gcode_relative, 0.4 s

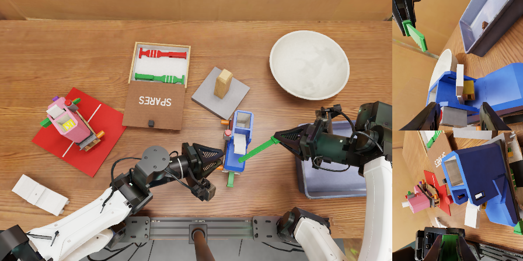R 219 -185 243, 35 73 -58, -41 -43 -80, 12. L 182 -40 179, 28 -93 -24, -50 7 -86, 30. Camera 55 23 816, 30 -1 -95, 0 -100 1

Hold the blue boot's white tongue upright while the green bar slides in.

T1 G91 G1 X-0.6 Y-25.8 Z-14.1 A-0.8 B13.2 C-10.4 S0.0
T2 G91 G1 X1.6 Y-10.3 Z2.6 A-1.0 B-0.3 C-0.9 S30.1
